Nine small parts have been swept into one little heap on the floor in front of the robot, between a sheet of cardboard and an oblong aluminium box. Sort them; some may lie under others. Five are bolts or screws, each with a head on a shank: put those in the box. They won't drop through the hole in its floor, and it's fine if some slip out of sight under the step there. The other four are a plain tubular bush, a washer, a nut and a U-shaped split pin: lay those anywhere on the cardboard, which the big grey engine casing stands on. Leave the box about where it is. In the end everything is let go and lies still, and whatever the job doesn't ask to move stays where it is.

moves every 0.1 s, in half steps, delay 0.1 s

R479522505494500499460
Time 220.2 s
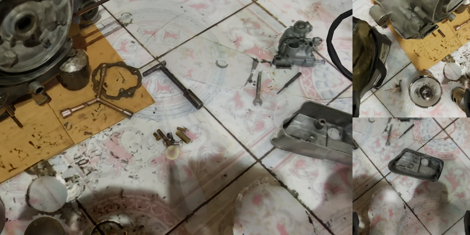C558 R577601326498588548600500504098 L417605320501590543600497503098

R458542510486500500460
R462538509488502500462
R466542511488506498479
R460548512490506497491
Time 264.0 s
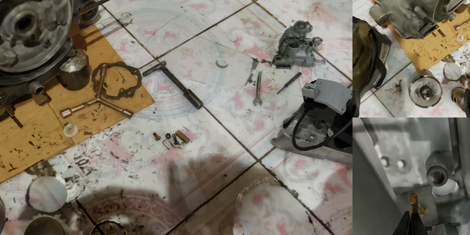C558 R587669343499600496557503582004 L417605320501590543600497503098

R509500509
R511496510
R509492509506500499514
R509490509506500499511
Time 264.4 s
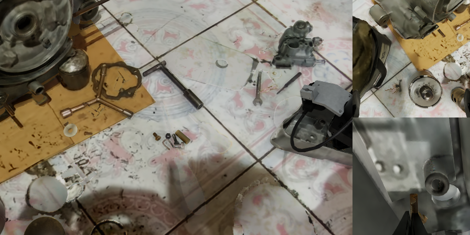C558 R587671344499600496557504582007 L417605320501590543600497503098

R509488509506500499500
R509488509506500499500
R509488509506500499500
R509488509506500499500
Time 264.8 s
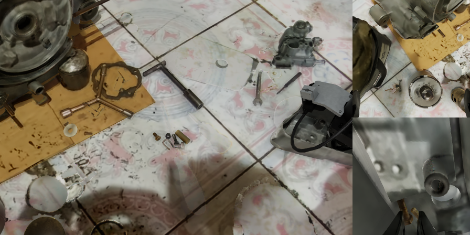C558 R587671344499600496557504582015 L417605320501590543600497503098

R505488507506500499500
R503488507
R501488506
R501488504
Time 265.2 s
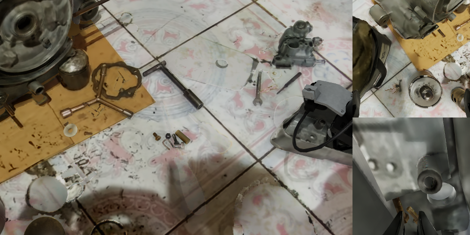C558 R588671344500600497557503582015 L417605320501590543600497503098

R501488504
R501488504
R499488504
R499490504
R500494502
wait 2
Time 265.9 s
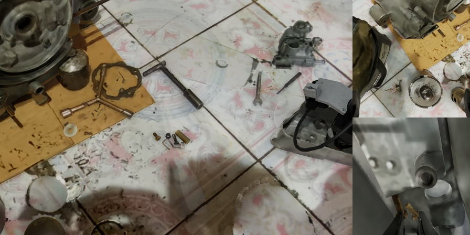C558 R588670345500600498557501582015 L417605320501590543600497503098

hold
R501470508504500499500
R504440517508500499500
R479406521508504499500
R454390522508506499500
R429422516506508499507
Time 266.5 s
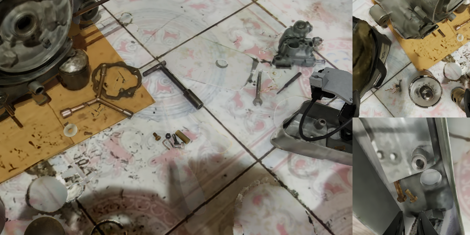C558 R588660345500600499558500582015 L417605320501590543600497503098

R409460513504508501507
R404490505498510502500
R431498500496510501500
R431498502498510502500
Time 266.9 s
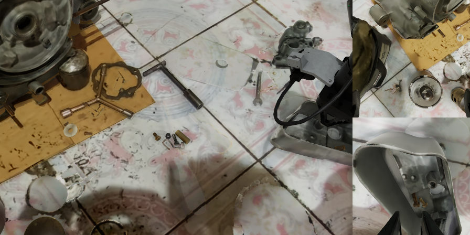C558 R575653347500600501558499581021 L417605320501590543600497503098

R423500501498510500500
R407500501498510500500
R429500502498508500500
R435506503496510499500
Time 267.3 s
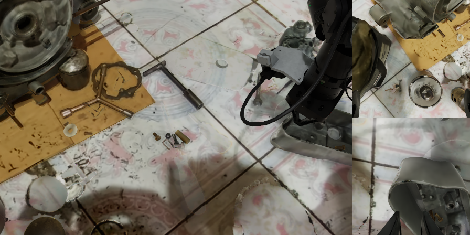C558 R563653347500600501560499580021 L417605320501590543600497503098

R429514502496512499500
R411522501494510499500
R432526498492508499500
R435536501492510499500
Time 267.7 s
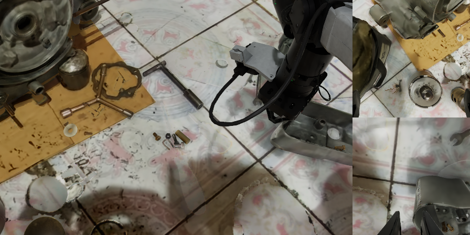C558 R552652346499600502562499579021 L417605320501590543600497503098

R429542502492510499500
R410546505492510497500
R431540504492508497500
R432540506494510497500
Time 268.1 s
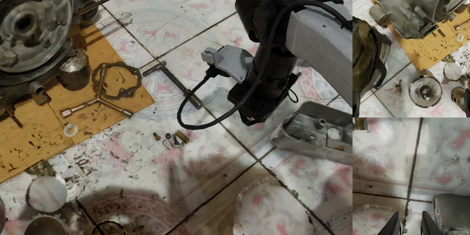C558 R541655346500600501564500577021 L417605320501590543600497503098

R428542508496510497500
R410546507496510497500
R431542500494508497500
R433542503494510497500
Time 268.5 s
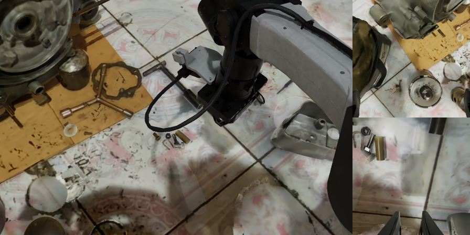C558 R530658347499600501565500576021 L417605320501590543600497503098

R427544504494510497500
R415548504494508497500
R432546496493506495500
R444542498493508495500
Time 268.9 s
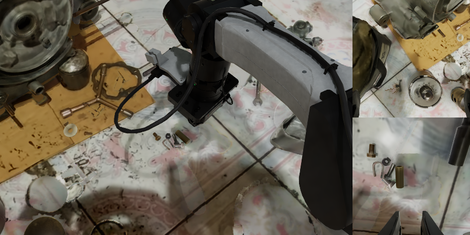C558 R519661348499600501567500574021 L417605320501590543600497503098

R452538499495508495500
R452540497495506495500
R457542492493504495500
R465540493493504495500
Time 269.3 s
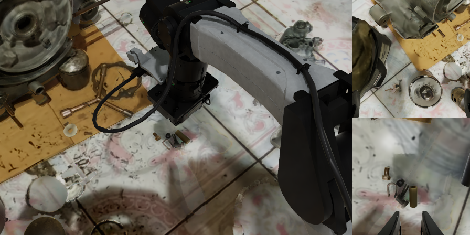C558 R511662349498600502569500572021 L417605320501590543600497503098

R471536492493504495500
R473536492493504495500
R473536492493502495500
R473538490493502495500
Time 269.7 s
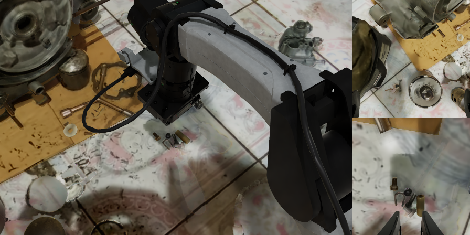C558 R508663350498600502570500571021 L417605320501590543600497503098

R473538490493500495500
R477536489493500495500
R483534490493500493500
R487534490493500493500
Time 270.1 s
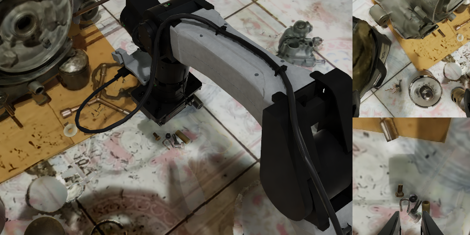C558 R506664350498600502571500571021 L417605320501590543600497503098

R489532490493500493500
R489532490493500493500
R489534490493500493500
R493530491495500495500
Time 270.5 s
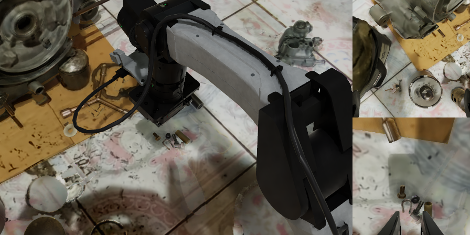C558 R505665349499600501571500571021 L417605320501590543600497503098

R499516496
R502504498
hold
hold
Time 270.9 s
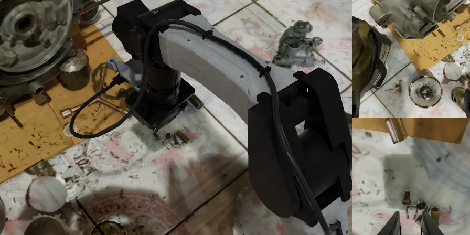C558 R504668348500600499571501570021 L417605320501590543600497503098

R497516495
R493526493498502500500
R493532491
R500532488
R504526486
R504518488
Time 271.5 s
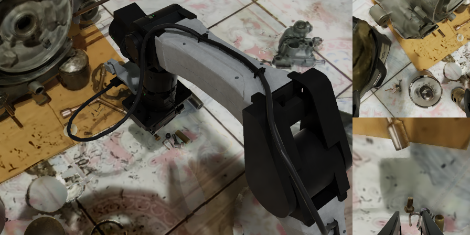C558 R503670348500600499572501570021 L417605320501590543600497503098

R503514490
R503514492
R503514492
R503520492
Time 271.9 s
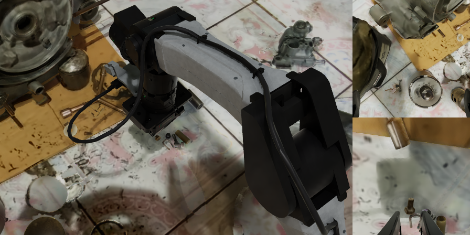C558 R503671348500600499572501570021 L417605320501590543600497503098

R503522494
R503516494
R503516496
R500516498
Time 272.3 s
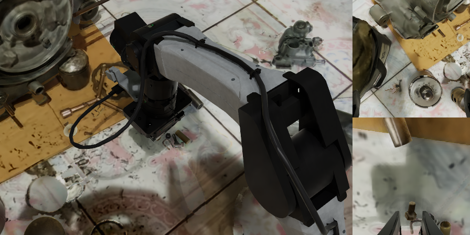C558 R503674347501600498572501570021 L417605320501590543600497503098

R500518498
R502518498
R502518498
R502512498
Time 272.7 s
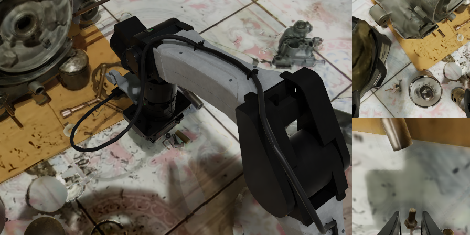C558 R503676347500600499572501570021 L417605320501590543600497503098

R502508498
R502506498
R502506498
R502506498
R502506498
R502506498
R502506498
R502506498500502498495
R502506498500502498495
R500506498500500500494
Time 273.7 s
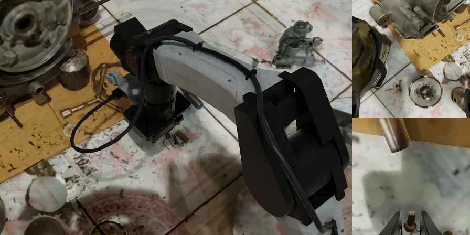C558 R503677347501600499572500570018 L417605320501590543600497503098

R501506496498500500494
R503506496498500500494
R503506496498500500495
R503506496498500498495
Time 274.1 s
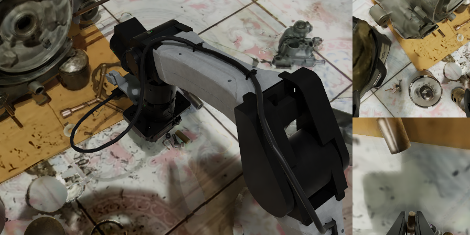C558 R503677347501600499572500569011 L417605320501590543600497503098

R503506496498500498495
R503506496498500500495
R503506496498500500507
R503506496
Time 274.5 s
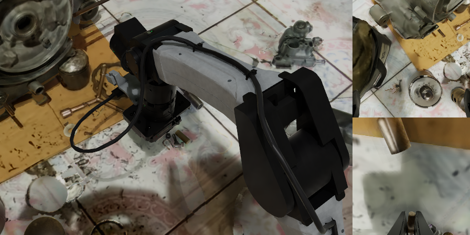C558 R503677347501600499572500569010 L417605320501590543600497503098

R503506496
R503506496
R503506496
R503506496
R503506496
R503506496
R503506496
R493490509504500503500
R482474524511500508500
R489446523511500508500
R495420521509500507500
R534396517507512505500
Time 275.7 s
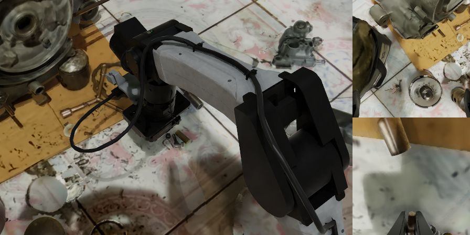C558 R503676347501600499572500569010 L417605320501590543600497503098

R568380516509524505500
R587388514511530508500
R597402516511532508500
R594426509507530505500
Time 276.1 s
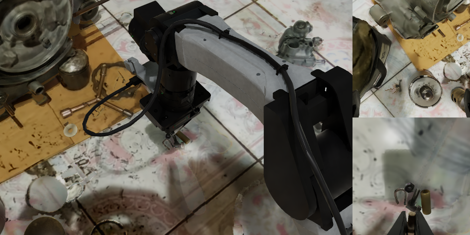C558 R512666347502600497578500562010 L417605320501590543600497503098

R568446504506522503500
R566448501506522503500
R575444501508522503500
R589438501510526503500
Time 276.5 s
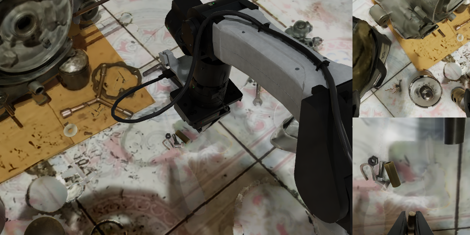C558 R524664346503600495585500553010 L417605320501590543600497503098

R568440506510522503500
R568442508512522504500
R574446507510522503500
R590444505510526503500
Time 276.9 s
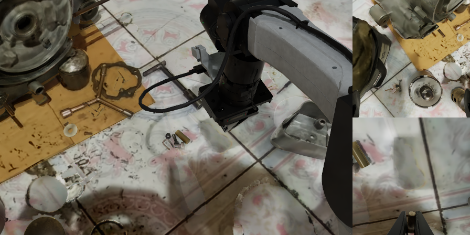C558 R535661345502600494591500543010 L417605320501590543600497503098

R596442506512528504500
R594446503512528504500
R593450501512526502500
R593454501512526502500
